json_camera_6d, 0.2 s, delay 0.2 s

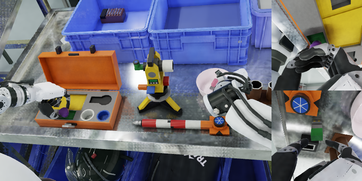R 281 37 790, 53 57 62, 1 -74 67, 30, tips 14 99 191, 12 159 201, -3 112 149, -21 118 147, -39 122 154. L -232 68 912, 57 71 41, 50 -70 52, 30, tips 74 108 181, 67 164 186, 66 116 142, 83 113 134, 100 129 128. Camera 721, -19 -66 -72
{"right": {"position": [0.281, 0.037, 0.790], "rotation": [-0.845, 0.351, 0.403, 0.012, -0.742, 0.670], "gripper": 0.030, "thumb": [0.014, 0.099, 0.191], "index": [0.012, 0.159, 0.201], "middle": [-0.003, 0.112, 0.149], "ring": [-0.021, 0.118, 0.147], "little": [-0.039, 0.122, 0.154]}, "left": {"position": [-0.232, 0.068, 0.912], "rotation": [-0.651, 0.095, 0.753, 0.498, -0.695, 0.518], "gripper": 0.030, "thumb": [0.074, 0.108, 0.181], "index": [0.067, 0.164, 0.186], "middle": [0.066, 0.116, 0.142], "ring": [0.083, 0.113, 0.134], "little": [0.100, 0.129, 0.128]}}

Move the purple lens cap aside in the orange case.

{"right": {"position": [0.281, 0.037, 0.790], "rotation": [-0.845, 0.350, 0.403, 0.012, -0.743, 0.669], "gripper": 0.037, "thumb": [0.014, 0.099, 0.191], "index": [0.012, 0.159, 0.201], "middle": [-0.003, 0.112, 0.149], "ring": [-0.021, 0.118, 0.147], "little": [-0.039, 0.122, 0.154]}, "left": {"position": [-0.157, 0.041, 0.895], "rotation": [-0.630, 0.057, 0.775, 0.536, -0.690, 0.486], "gripper": 0.000, "thumb": [0.074, 0.108, 0.181], "index": [0.067, 0.164, 0.186], "middle": [0.066, 0.116, 0.142], "ring": [0.083, 0.113, 0.134], "little": [0.100, 0.129, 0.128]}}
